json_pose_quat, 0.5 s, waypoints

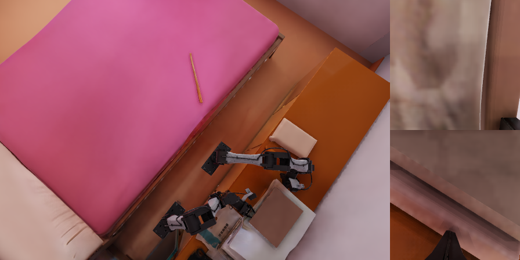R -439 -341 347, -28 80 -52, 86 45 23, 0. L -340 -98 492, -100 -3 -1, -1 -3 100, 52. Camera 56 -87 1728, 12 -15 -98, -79 -62 0
{"right": {"position": [-0.439, -0.341, 0.347], "rotation": [0.355, -0.404, -0.774, -0.334], "gripper": 0.000}, "left": {"position": [-0.340, -0.098, 0.492], "rotation": [0.498, 0.517, -0.488, -0.497], "gripper": 0.052}}

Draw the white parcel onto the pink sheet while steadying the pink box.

{"right": {"position": [-0.437, -0.345, 0.352], "rotation": [0.354, -0.402, -0.777, -0.329]}, "left": {"position": [-0.337, -0.097, 0.508], "rotation": [0.500, 0.517, -0.490, -0.493], "gripper": 0.014}}
